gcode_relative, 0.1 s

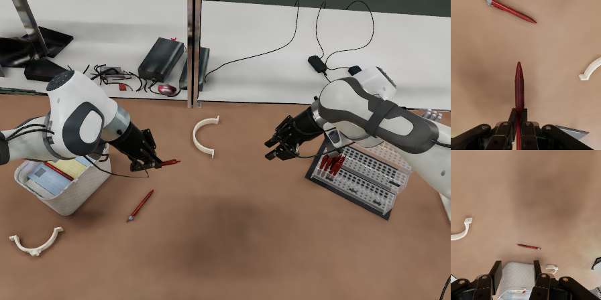R 537 -219 311, -5 60 -80, -99 9 13, 44. L 518 96 260, -1 -50 -86, 99 -11 6, 8. Camera -10 -6 1097, 57 -9 -82, -3 -100 9

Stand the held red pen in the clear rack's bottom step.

T1 G91 G1 X-4.1 Y11.9 Z3.6 A1.6 B-0.6 C0.9 S43.9
T2 G91 G1 X-3.0 Y-10.0 Z1.2 A-1.3 B0.5 C0.9 S0.1
